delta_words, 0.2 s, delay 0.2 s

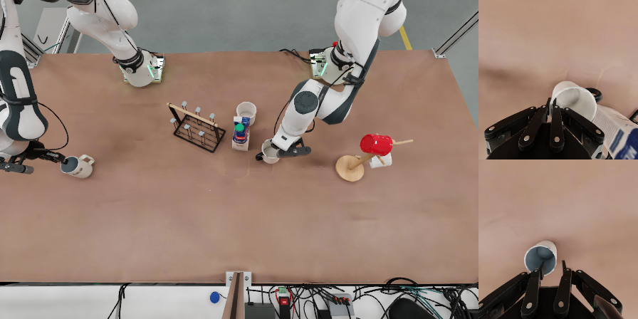R -784 825 302, -1 100 1, -99 -1 17, 40. L 173 858 362, -3 100 0, -99 -3 -11, 8. Camera 938, -2 94 34, 100 2 0

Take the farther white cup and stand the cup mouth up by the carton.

R left 6 down 34 near 9 tipnear 1 close 1 L left 1 down 9 away 1 tipleft 1 open 31
